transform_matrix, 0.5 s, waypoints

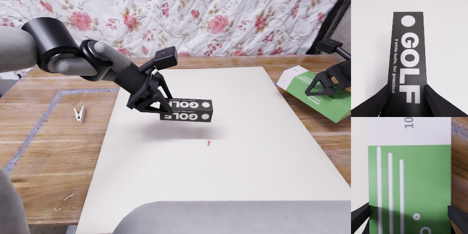R 498 -377 98, 40 21 -89, 46 -89 0, 68. L 378 75 137, -4 -71 -70, -100 4 1, 34. Base. Camera 65 59 425, 69 0 -72, 0 -100 0
right matrix: 0.794 0.462 0.395 0.498 0.411 -0.887 0.211 -0.377 0.448 -0.005 -0.894 0.098; gripper: 0.068
left matrix: -0.024 -0.999 -0.038 0.378 -0.703 0.044 -0.709 0.075 0.710 0.009 -0.704 0.137; gripper: 0.034
base: 0.000 0.000 0.000

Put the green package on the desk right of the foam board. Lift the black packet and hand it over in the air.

right matrix: 0.794 0.462 0.395 0.485 0.411 -0.887 0.211 -0.520 0.448 -0.005 -0.894 0.091; gripper: 0.058
left matrix: -0.149 -0.976 -0.161 0.377 -0.688 0.219 -0.692 -0.033 0.710 0.007 -0.704 0.154; gripper: 0.023
